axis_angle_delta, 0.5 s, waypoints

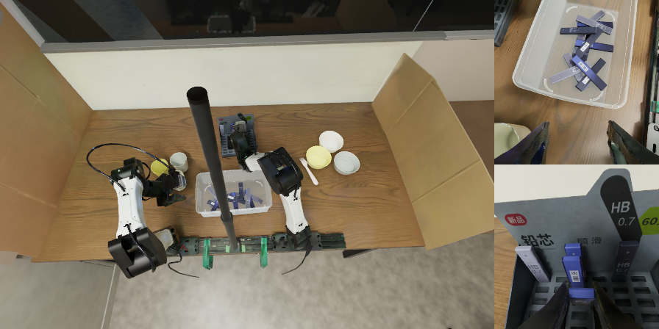R 507 -12 101, 92 17 -36, 14 -98 -11, 18. L 173 196 181, 18 -64 -74, -96 -28 1, 49. Camera -166 -43 1007, 48 -2 -88, -4 -100 0

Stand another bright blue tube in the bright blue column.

right position: 0.9 0.6 -0.6; rotation: -0.53 0.85 0.06 8.5; gripper: 0.4
left position: 0.0 0.0 0.0; rotation: 0.81 -0.54 0.23 0.1; gripper: 5.0
